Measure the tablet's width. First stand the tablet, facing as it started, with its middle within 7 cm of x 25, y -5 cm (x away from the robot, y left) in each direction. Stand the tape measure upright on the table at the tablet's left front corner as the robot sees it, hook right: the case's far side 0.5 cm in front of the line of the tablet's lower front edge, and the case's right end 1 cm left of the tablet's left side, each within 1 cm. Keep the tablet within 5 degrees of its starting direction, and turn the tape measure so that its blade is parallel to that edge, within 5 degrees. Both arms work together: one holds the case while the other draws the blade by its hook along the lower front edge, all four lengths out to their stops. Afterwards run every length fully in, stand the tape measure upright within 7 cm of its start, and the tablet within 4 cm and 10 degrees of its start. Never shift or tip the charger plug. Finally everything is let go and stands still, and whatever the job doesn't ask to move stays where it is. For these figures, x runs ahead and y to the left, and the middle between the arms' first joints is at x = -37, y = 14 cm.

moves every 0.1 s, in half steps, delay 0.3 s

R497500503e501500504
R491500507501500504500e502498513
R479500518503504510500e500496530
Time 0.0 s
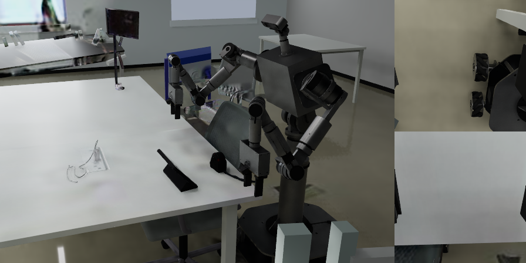C520 R472679809498600501470499595072e506662832 L551680595501600500465501594072e589663599

R468498531503506514500e499492544
R460494541505508517500e501486558
R455490548504510518500e500480570
R449484552503510520500e503472582
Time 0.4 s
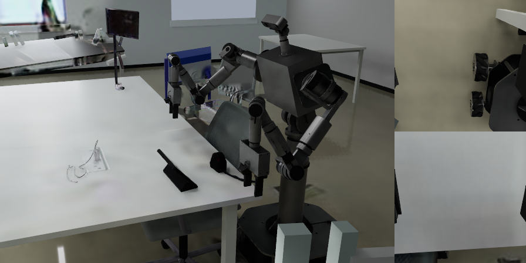C520 R467679814492600503474495596072e505660838 L551680595501600500465501594072e589663599

R445478553505510523500e502460590
R445468553504510525500e503448597
R450462544499508525500e507438598
R457458536498506523500e509424599
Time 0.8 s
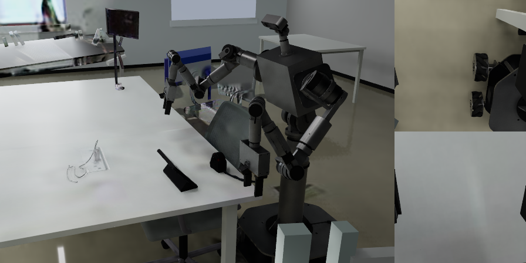C520 R455675825476597506485490598072e505653854 L551680595501600500465501594072e589663599

R463454525495506519500e509408594
R474452508492504516500e508394584
R486452493492504512500e505380574
R498458476487504506500e502368558
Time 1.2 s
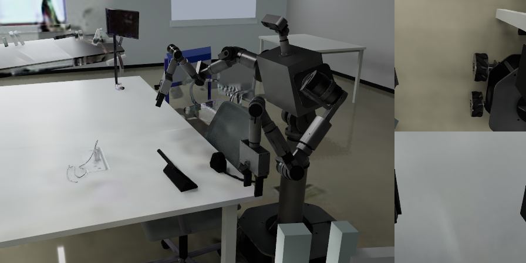C520 R444664832458591506494491599072e507636874 L551680595501600500465501594072e589663599

R511466457484504498500e502362541
R527476444484506492500e496356522
R536480434483508489500e493354502
R550488425479510482500e492356482
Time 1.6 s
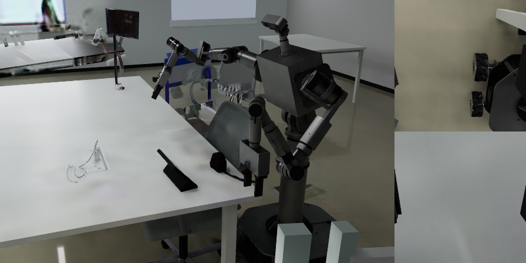C520 R442654826453588497499503600072e507609887 L551680595501600500465501594072e589663599

R562502416481514476500e484362460
R570510412483520471500e479370441
R577520411484524467500e475382423
R580528414487528466500e475394410
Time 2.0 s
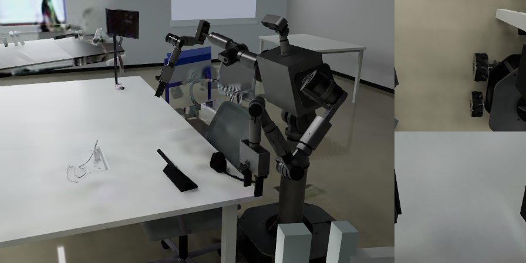C520 R451650809463592486510519598072e505579884 L551680595501600500465501594072e589663599

R579532416489532466500e474410401
R580538420491536467500e473426392
R579542422493538466500e475442387
R575546427497538467500e474460384
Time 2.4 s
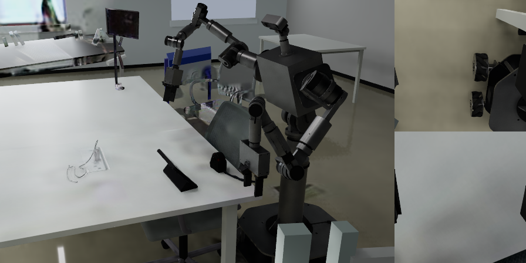C520 R468655788483596479537526589072e499556866 L551680595501600500465501594072e589663599

R568550435497540471500e477474387
R563548444499540474500e482484396
R556550452502536477500e483494400
R548548460503534480500e486504410
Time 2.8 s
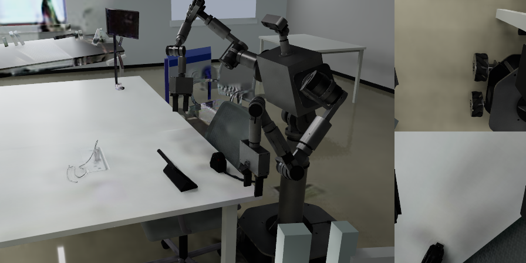C520 R483663770499597475567519571072e494546842 L551680595501600500465501594072e589663599

R541542468504530482500e490508422
R534538476505526487500e493510436
R528532482503520491500e495510449
R520522490503514492500e497508467
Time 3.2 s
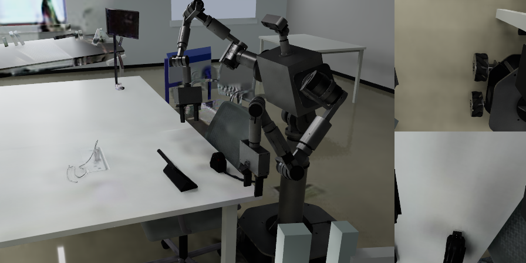C520 R494673759508597475586506551072e492545823 L551680595501600500465501594072e589663599

R510512495501508496500e498504482
R502506501e499502496
R499502504
R499500504
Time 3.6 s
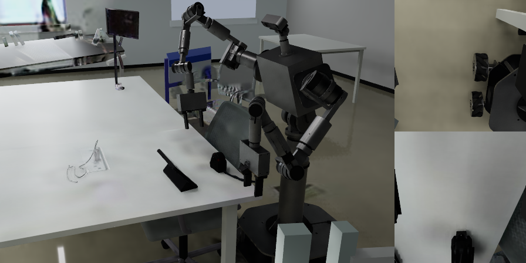C520 R499678756510597476591501542072e491546814 L551680595501600500465501594072e589663599

R501500504
R501502504
R499502504
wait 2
R500500483e501502485
R507502434501500503500e506508441
R528506380502498505500e520516392
R560510345501494503500e534526364
R591516341498494499500e544536365
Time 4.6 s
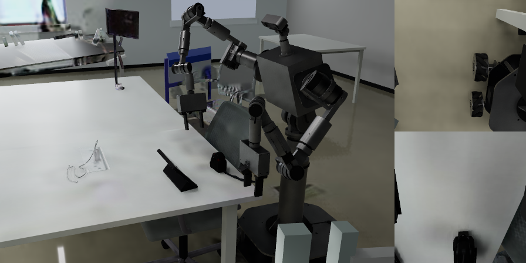C520 R499678750509597477592501540072e492548806 L551680595501600500465501594072e589663599

R605518368497496497500e545538387
R580514420e534526429
R535506472e515512471
R508502496
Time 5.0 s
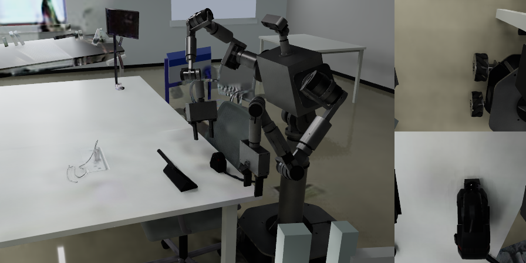C520 R516681718510597476591501542072e498552784 L551680595501600500465501594072e589663599

hold
hold
hold
L497502501502502501500e500500500
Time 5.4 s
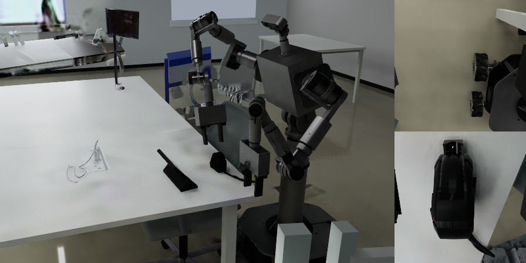C520 R521681714510597476590501543072e502555777 L551680595501600500465501594072e588663599

L490506505504506499500e498498499
L477510511509512499500e494496500
L467514516515520501500e489496500
L458518521521524501500e489496502
L450522527526526503500e485494501
L445524534530530506500e485492501
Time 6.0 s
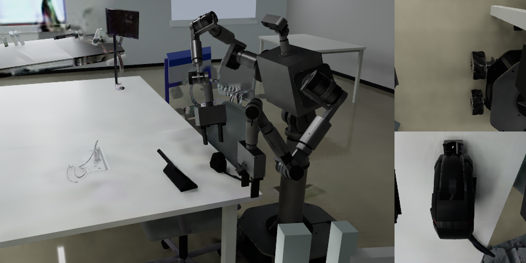C520 R521681714510597476590501543072e502555777 L547683597502600506475494597072e587663599

L439522540535530510500e483492500
L435520545538530512500e481490500
L430516547540530519500e479488499
L427512550542528524500e480490501
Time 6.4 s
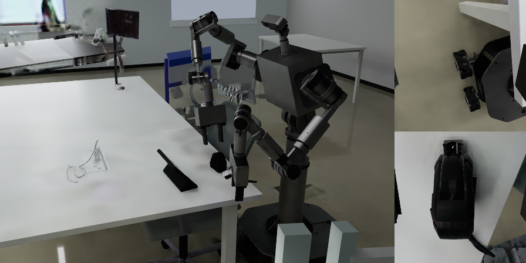C520 R521681714510597476590501543072e502555777 L535688605501596529498471596072e584662599

L425506554544524526500e480488503
L423502553545518529500e480488501
L424494551544514533500e480488501
L425488550541508534500e482488504
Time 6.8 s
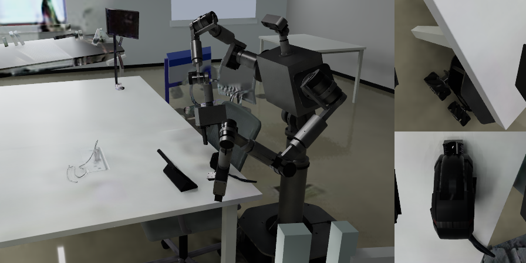C520 R521681714510597476590501543072e502555777 L518691616495581559526444579072e580659600

L427486544539502533500e482488502
L429482538535498532500e482488502
L433482531532496529500e480486501
L438482525527494527500e483488500
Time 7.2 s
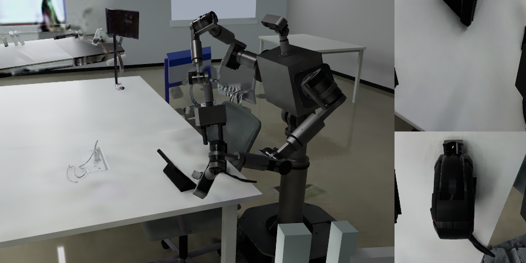C520 R521681714510597476590501543072e502555777 L501689627482555582548432556072e576657600

L448484520522492523500e487490502
L454486515519490519500e490494503
L464490511515492516500e491494501
L475492506509494510500e494494500
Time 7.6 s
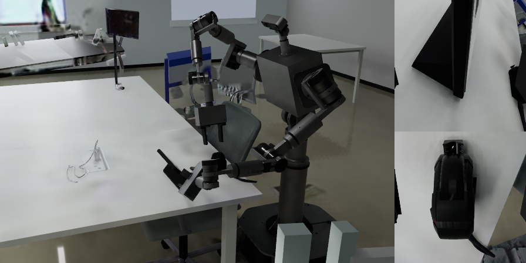C520 R521681714510597476590501543072e502555777 L488686633468531590560433544072e572654600

L486494503505496504500e497498501
L495498502e499500502
hold
hold
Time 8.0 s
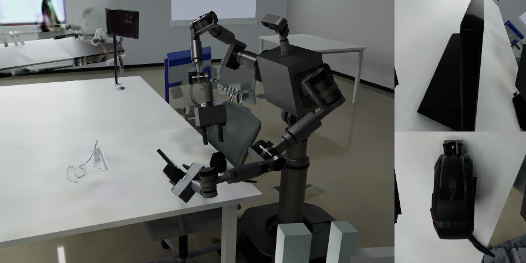C520 R521681714510597476590501543072e502555777 L482684634462521590563435542072e571653601

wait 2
R500510494501498498500 L502498505
R501520485 L502494511
R504522484502498501500 L503494514
R504522484 L503494514502502501500
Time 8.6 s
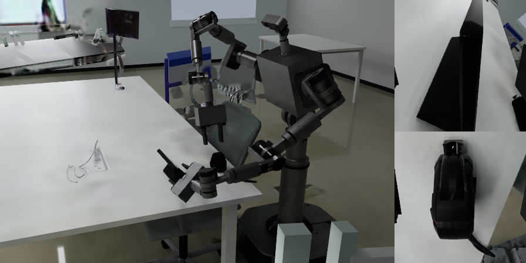C520 R520682714511597476590501543072e501556777 L481683635461521590564435542072e571654601

R504522484502498501500 L503496514
R502522484502496501500 L501492515
R502518488 L500494511
R506518489 L500500513500500500488
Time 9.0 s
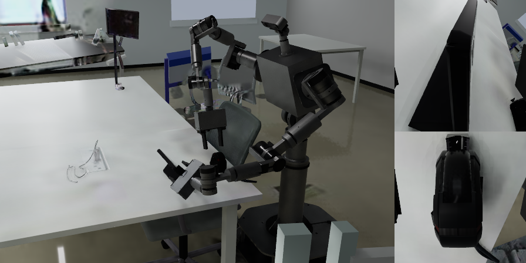C520 R521687710511597478590500544072e501561773 L481681638462520590564435541072e572655603

R507520486 L496502516500500500488
R507522486 L496502518
R509522486 L496500518
R509522486 L496500518
